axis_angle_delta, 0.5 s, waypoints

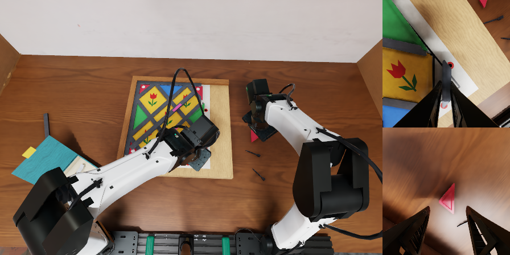R 380 -258 63, 19 -28 -94, -82 -57 0, 64. L 269 -30 93, 26 -23 -94, -65 -76 1, 14. Camera 48 -1 751, 43 -1 -90, 1 -100 2

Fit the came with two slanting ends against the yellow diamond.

right position: 0.0 0.0 0.0; gripper: 6.5
left position: -0.1 0.0 0.2; rotation: 0.96 0.29 0.00 0.4; gripper: 2.5
